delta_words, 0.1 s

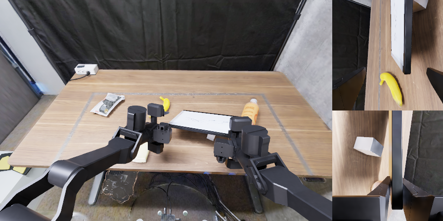R 239 490 336, 4 47 88, -3 -88 47, 9. L -3 501 395, 58 44 69, -3 85 -52, 86. Camera 629, -1 73 68, 100 1 0

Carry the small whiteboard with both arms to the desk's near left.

R right 0 tipaway 0 close 9 L right 17 down 19 away 17 tipaway 2 ccw 1 tipright 1 close 1
